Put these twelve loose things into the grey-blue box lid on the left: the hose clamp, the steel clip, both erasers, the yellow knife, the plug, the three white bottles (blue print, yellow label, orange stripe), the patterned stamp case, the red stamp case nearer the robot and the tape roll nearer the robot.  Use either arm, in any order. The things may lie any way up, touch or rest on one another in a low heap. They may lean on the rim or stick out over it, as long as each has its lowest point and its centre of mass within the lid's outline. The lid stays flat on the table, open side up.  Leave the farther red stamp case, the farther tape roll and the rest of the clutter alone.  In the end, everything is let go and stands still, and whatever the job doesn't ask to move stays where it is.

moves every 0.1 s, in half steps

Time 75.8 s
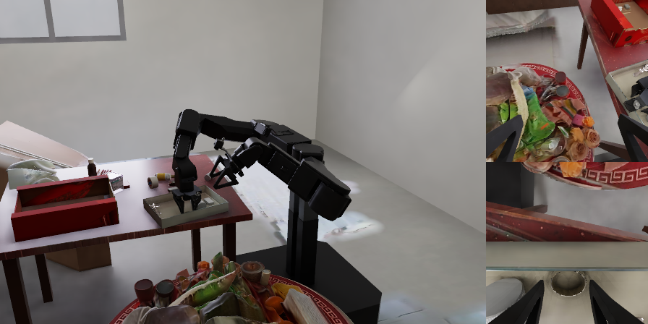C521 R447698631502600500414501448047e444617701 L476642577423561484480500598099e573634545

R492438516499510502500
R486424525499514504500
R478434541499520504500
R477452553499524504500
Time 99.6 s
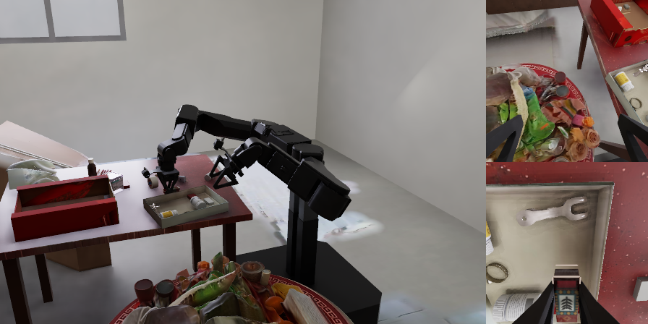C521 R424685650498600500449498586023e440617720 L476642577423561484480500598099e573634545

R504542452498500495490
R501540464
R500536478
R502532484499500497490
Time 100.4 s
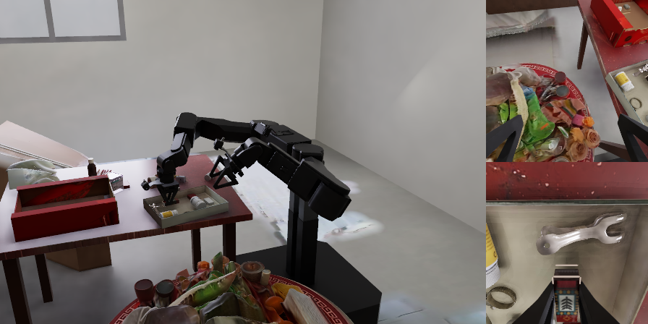C521 R425695643499600500448499585023e439624713 L476642577423561484480500598099e573634545

R502524494
R504528495
R504524495
R503516497500500496519
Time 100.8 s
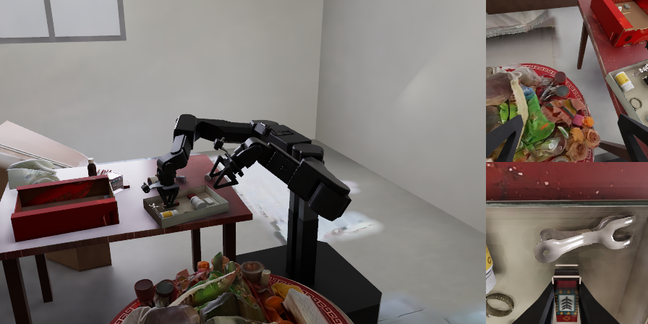C521 R425697643499600500448500585023e439625712 L476642577423561484480500598099e573634545

R501510496499500497519
R501510498499502497518
R501510498499502497505
R501510498
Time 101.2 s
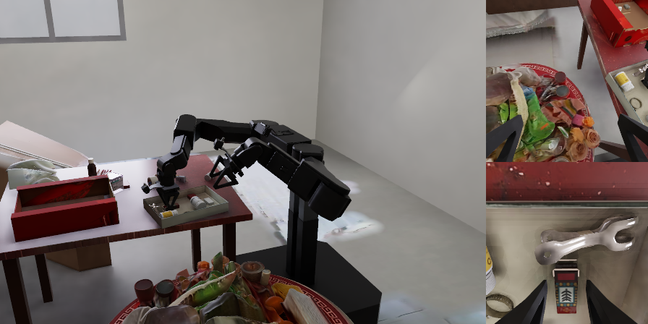C521 R425698643499600500448500585041e439626712 L476642577423561484480500598099e573634545

R501508498
hold
hold
hold
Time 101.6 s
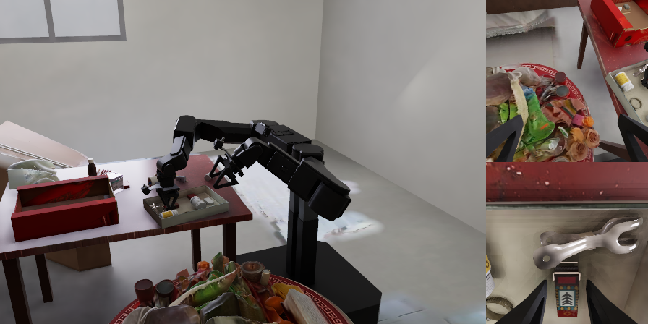C521 R425698643500600499448501586041e438626712 L476642577423561484480500598099e573634545

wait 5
R500478504
R500458506
R498440523
R492422536
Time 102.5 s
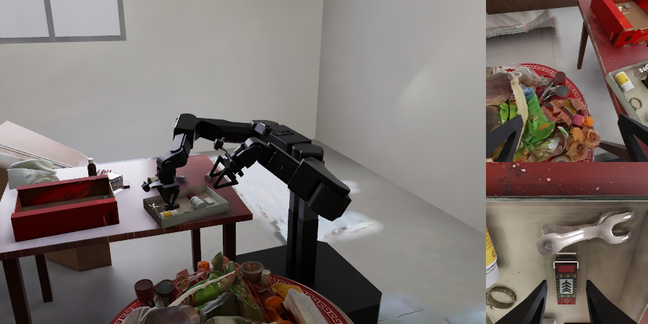C521 R425694644501600500448500585041e439624714 L476642577423561484480500598099e573634545

R492434559499498504500
R491452572
R496472580
R498478581502498501500
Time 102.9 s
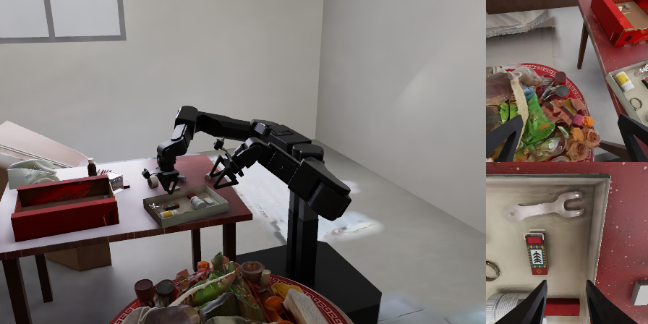C521 R424686656500600499447501585041e439618727 L476642577423561484480500598099e573634545

R499488584502496501500e511472575
R497492583
R499496585502496501500
R497500583
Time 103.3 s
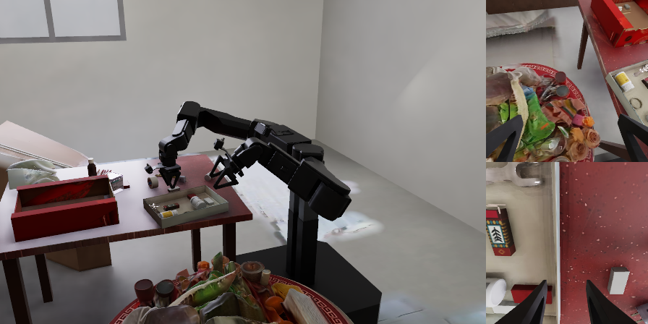C521 R423687670501600499445502584041e441616740 L476642577423561484480500598099e573634545

R497504585502496501500
R496504582
R496506576501498503500
R498508564
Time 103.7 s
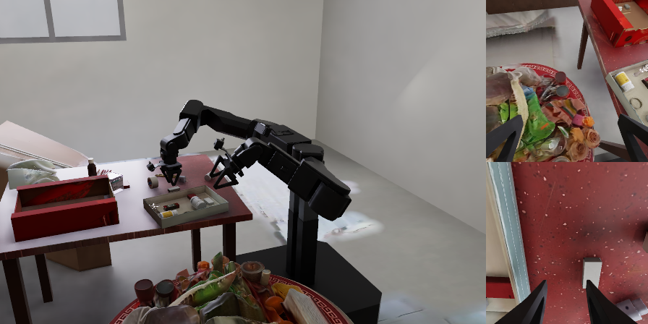C521 R422689683501600499444501583041e443617752 L476642577423561484480500598099e573634545

R501506552e519484540
R503500531e513478520
R502500527502498501500
R501504524
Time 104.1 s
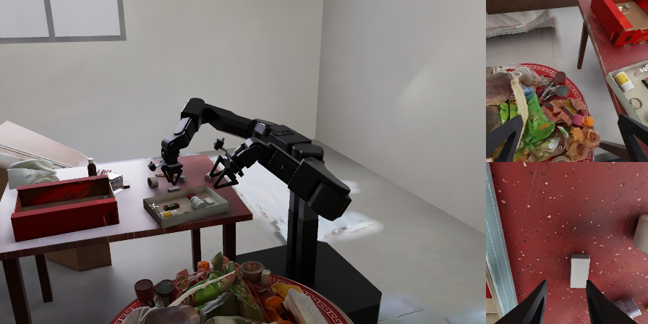C521 R422691688500600499442501582041e444616756 L476642577423561484480500598099e573634545

R503510531
R502510529
R505508521
R504510517
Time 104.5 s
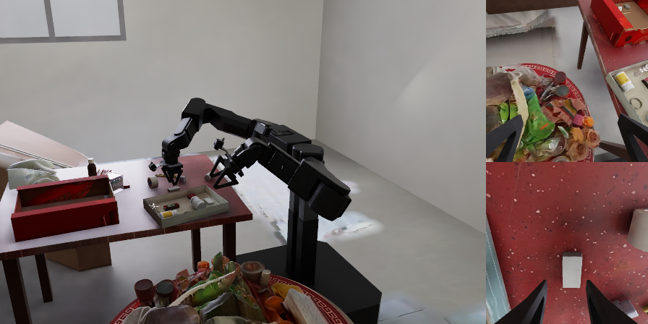C521 R422693691499600499442501582041e445617759 L476642577423561484480500598099e573634545

R502514516
R504518517
R506518517
R505512515
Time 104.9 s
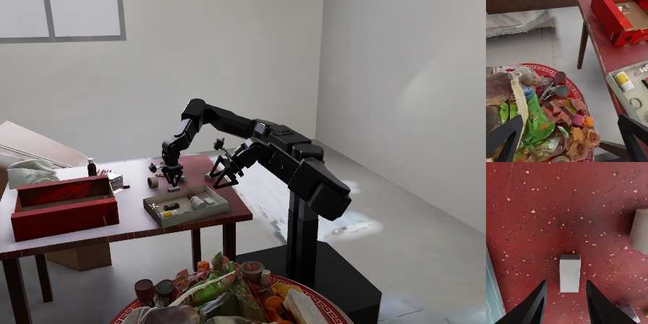C521 R421695692499600499442501582041e445618759 L476642577423561484480500598099e573634545

R506506513
R505504510
R505504510
R505504510
R503502510
R502500505
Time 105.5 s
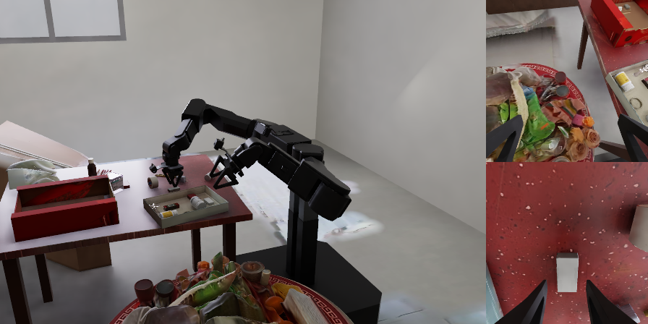C521 R422695693500600499442500582041e445618760 L476642577423561484480500598099e573634545

hold
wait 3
R501512503500502500500
R501526503500504500500
R505532504
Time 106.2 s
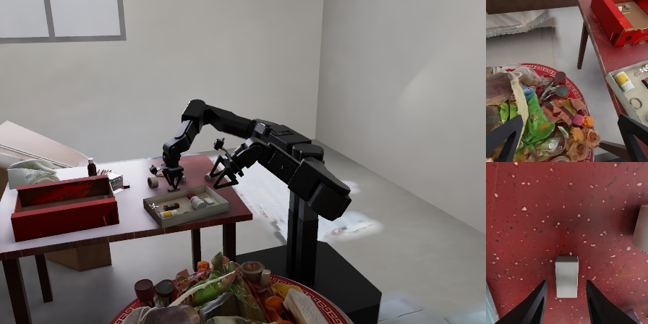C521 R422697693499600499443500582041e445619760 L476642577423561484480500598099e573634545

R506526502
R502510501
hold
hold
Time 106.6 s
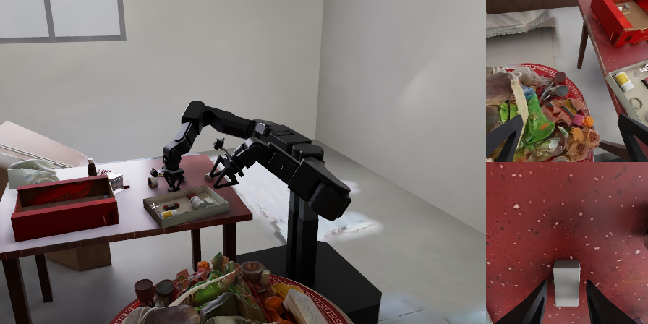C521 R422700694500600499443501582041e444621760 L476642577423561484480500598099e573634545

hold
hold
R500500500500500500460
R500498500500500500460
R500498500500500500472
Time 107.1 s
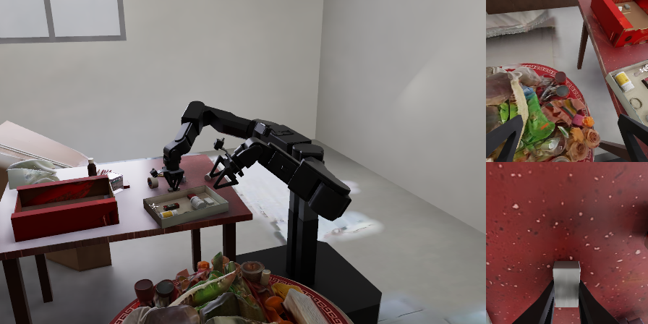C521 R422701694500600499443501582023e444621760 L476642577423561484480500598099e573634545

R500498500500500500477
R500498500500500500477
R500498500500500500477
R500480500
R500462500
R497434497
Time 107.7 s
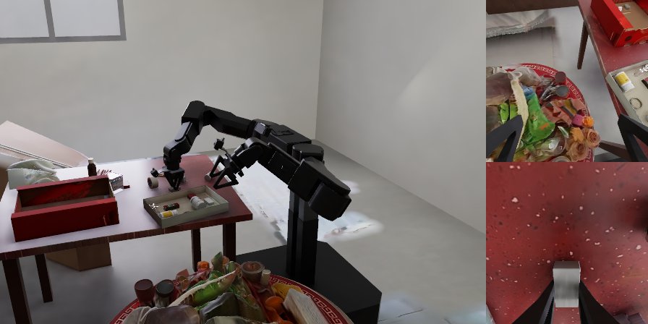C521 R423699694502600501443500582023e444620760 L476642577423561484480500598099e573634545

R493410495
R491432494
R496464494
R500486496
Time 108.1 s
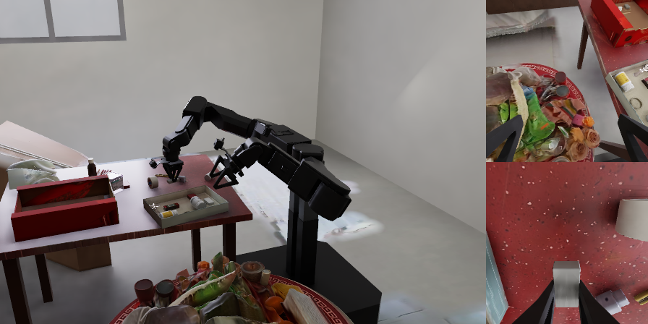C521 R422690694499600501443499582023e447615761 L476642577423561484480500598099e573634545

R501490496
R499490497
R499490497
R499490497
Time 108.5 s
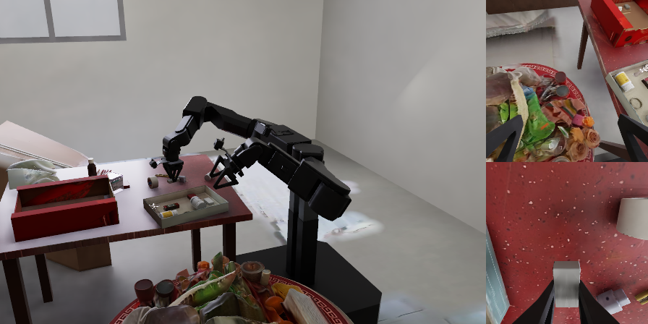C521 R422690694500600500444500583023e447615761 L476642577423561484480500598099e573634545

R499492497
R499496497
hold
hold
R500492483
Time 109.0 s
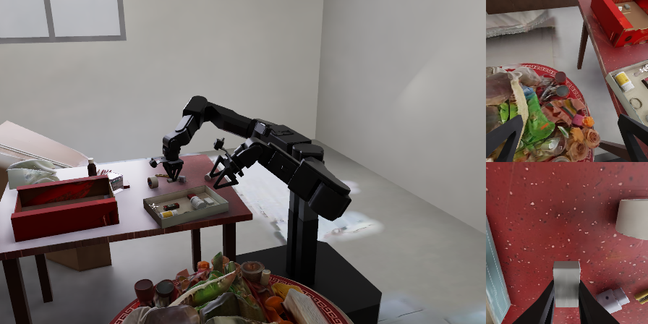C521 R422689694500600500444500583023e447615760 L476642577423561484480500598099e573634545

R499488465500502500490
R497482441
R496480428502500501490
R497482426
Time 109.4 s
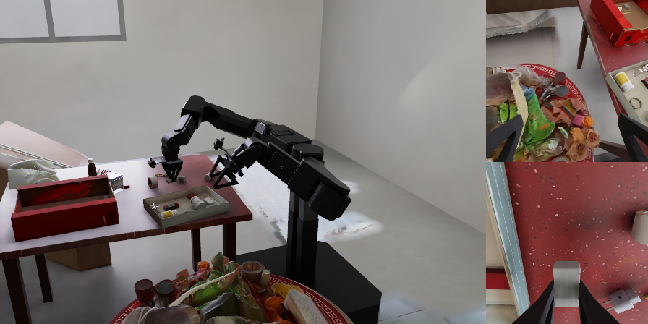C521 R423686684500600500445500583023e445613753 L476642577423561484480500598099e573634545

R494484427500502500490
R494490427500504500490
R494494429
R498504428
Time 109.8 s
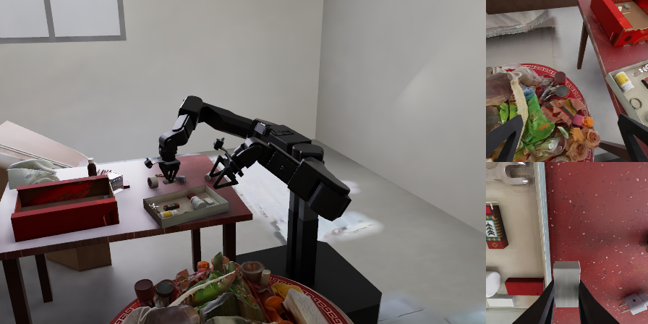C521 R422682671499600499446500584023e443611740 L476642577423561484480500598099e573634545

R498512428501502498490
R500526429
R499532431
R500546444501502498490e484544442
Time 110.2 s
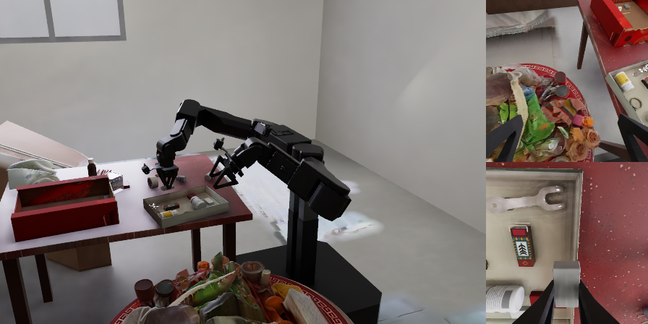C521 R422685659499600499447500585023e441613729 L476642577423561484480500598099e573634545

R500550461e485548457
R501550475
R500542483
R500534485
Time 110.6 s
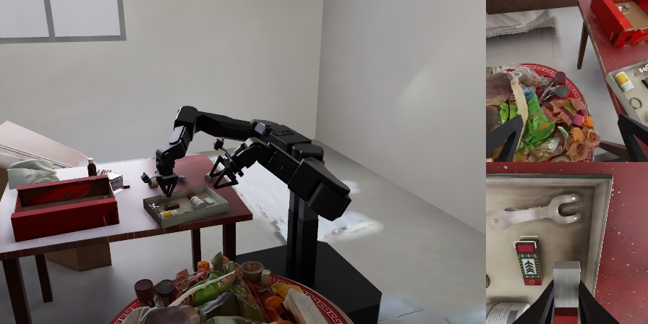C521 R422691655500600499447501585023e439619724 L476642577423561484480500598099e573634545

R500532489
R501530492
R501526492
R501524492
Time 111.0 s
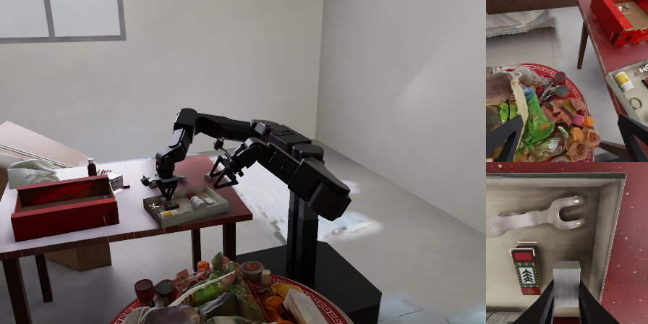C521 R422694654500600499448501585023e438621723 L476642577423561484480500598099e573634545

R501526492
R500528494
R502524494
R501518496503500499514
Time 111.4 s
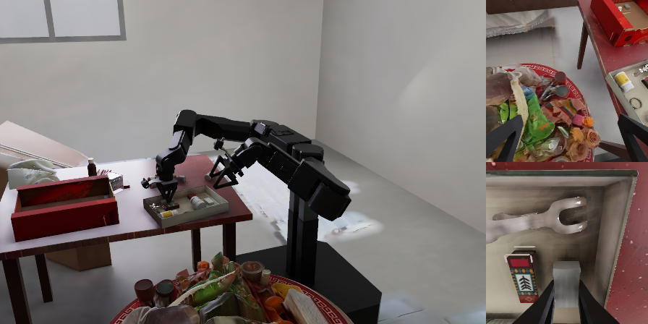C521 R422697654500600499448501585023e438623723 L476642577423561484480500598099e573634545

R502514494503500499510
R502514494502500501508
R502514494
R504514495
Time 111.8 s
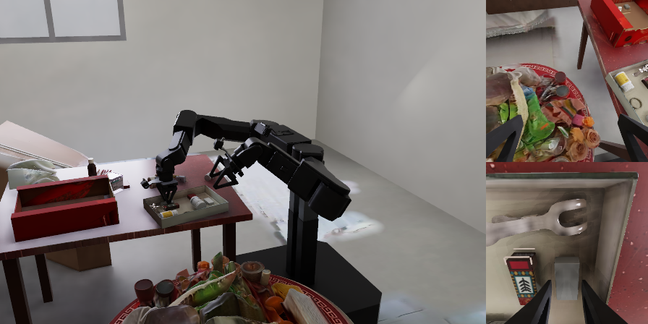C521 R422697653500600499448501585031e438623722 L476642577423561484480500598099e573634545

R503510497
R501504498
hold
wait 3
R499480502
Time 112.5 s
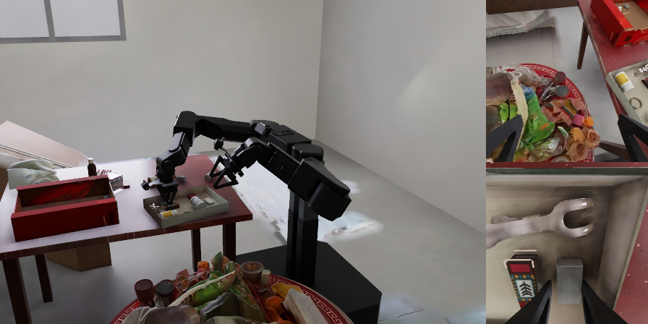C521 R423698653500600500448501585031e438624722 L476642577423561484480500598099e573634545

R499460504
R495438513499504502500
R489420522499506504500
R486426542497508503500
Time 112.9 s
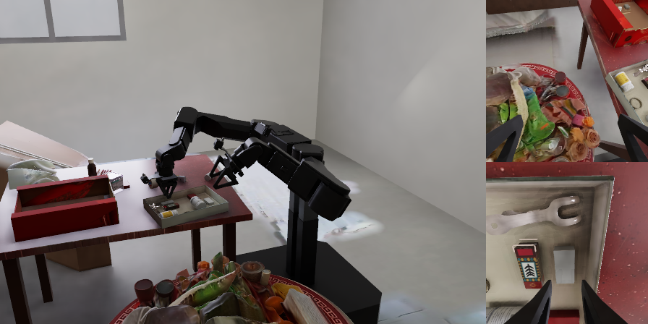C521 R422690655500600501450499586031e439619724 L476642577423561484480500598099e573634545

R487444561497512501500
R488468575498516499500
R490480574498514499500
R492492574498514499500
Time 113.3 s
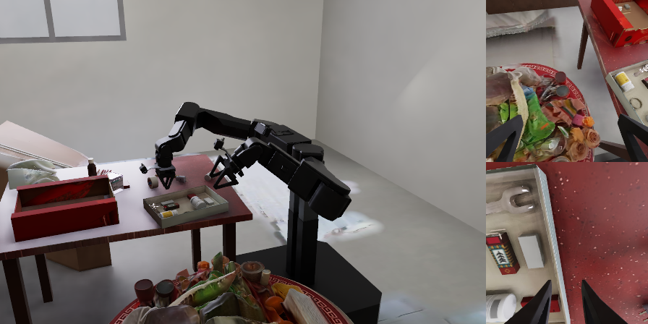C521 R419686667500600500458500591031e440616735 L476642577423561484480500598099e573634545

R491496576500518500500
R491498576500518500500
R492500574500516500500
R492500574498516499500
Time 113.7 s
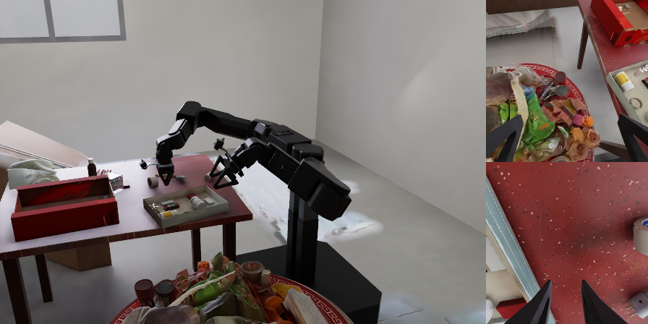C521 R417688679499600500468500595031e441617745 L476642577423561484480500598099e573634545

R493502577499518497500e511512569
R493504577499518497500e514514568
R490508574498518499500
R495512571498518499505
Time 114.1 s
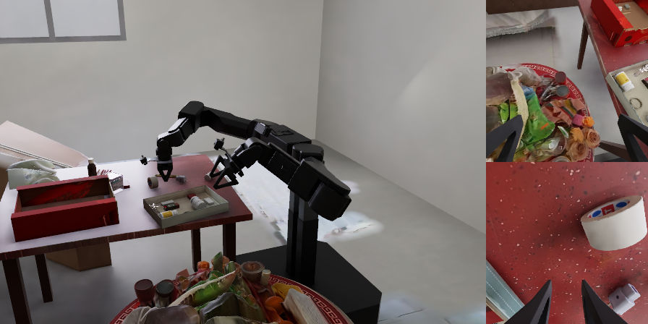C521 R414689693500600500481500598031e443620756 L476642577423561484480500598099e573634545

R495512573500516500505
R497512574499516497500
R493512577501518498500
R495514578501518498500
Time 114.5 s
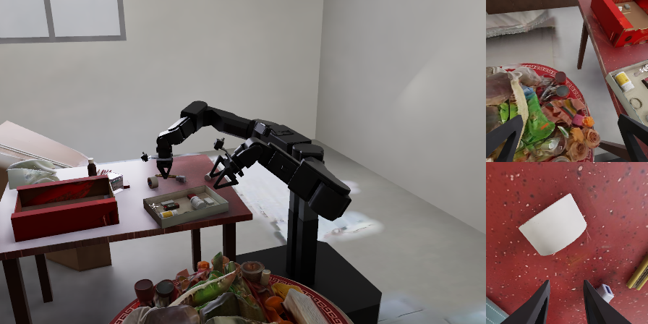C521 R411691707499600499494501600035e447622767 L476642577423561484480500598099e573634545

R495516578501518498500
R495516578501518498500
R493516579501518498500
R492514574501518498500
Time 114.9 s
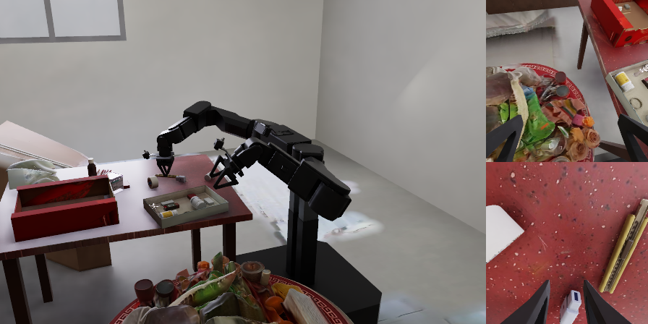C521 R410693720500600500505500600035e451624776 L476642577423561484480500598099e573634545

R491512565500518500500
R494510554500514500500
R498506533501508498500
R499504530501508498500
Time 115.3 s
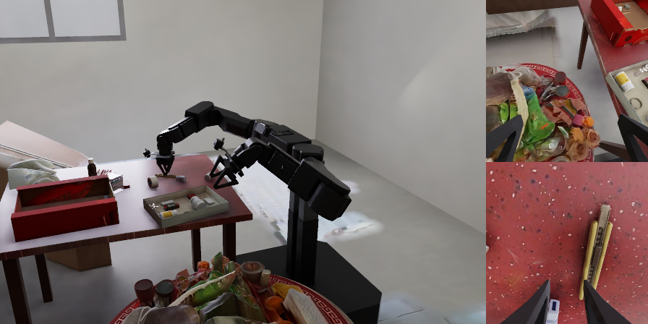C521 R408695728499600500512500599035e454625780 L476642577423561484480500598099e573634545

R497504529500508500500
R498504533498508499500
R499504534499508497500
R500504528501506498500
